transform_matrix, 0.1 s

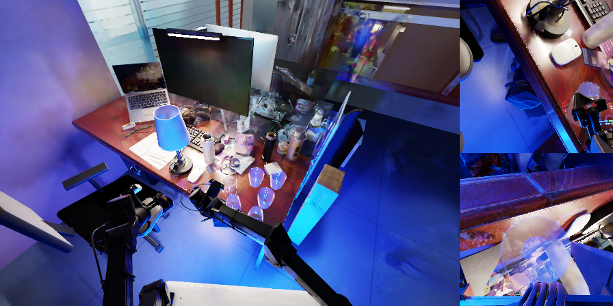R 422 198 37, 75 17 -64, 19 87 46, 87. L 278 364 197, 77 0 -64, 39 -79 48, 87. Camera -52 56 846, 69 4 -73, 6 -100 0
right matrix: -0.635 0.193 0.748 0.422 0.469 0.866 0.174 0.198 -0.614 0.461 -0.640 0.037; gripper: 0.087
left matrix: 0.502 0.389 0.772 0.278 0.615 -0.789 -0.002 0.364 0.608 0.476 -0.635 0.197; gripper: 0.087

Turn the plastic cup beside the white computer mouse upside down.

right matrix: -0.636 0.193 0.747 0.422 0.468 0.867 0.173 0.198 -0.614 0.460 -0.641 0.037; gripper: 0.084
left gripper: 0.088
